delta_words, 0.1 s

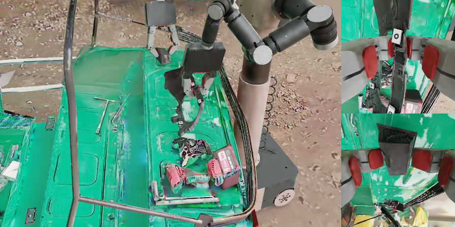R -33 1294 1925, 8 89 -45, 96 6 29, 25. L 90 1190 1490, -16 98 13, 97 13 22, 8. Camera 1344, 0 65 76, 100 0 0

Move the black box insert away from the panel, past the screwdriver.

R left 5 down 19 away 20 ccw 1 close 23 L right 0
